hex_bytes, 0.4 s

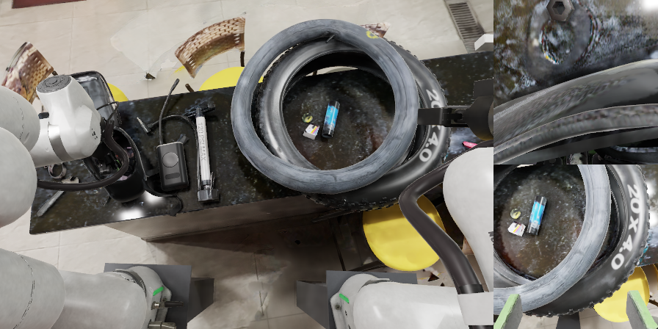R 358 527 272, 2 89 46, 100 -2 -1, 91. L -403 885 292, 1 97 -23, -23 23 95, 19. Camera 923, -2 95 32, 100 2 0

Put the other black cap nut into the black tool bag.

800800800800800800000800800805800800800FFD
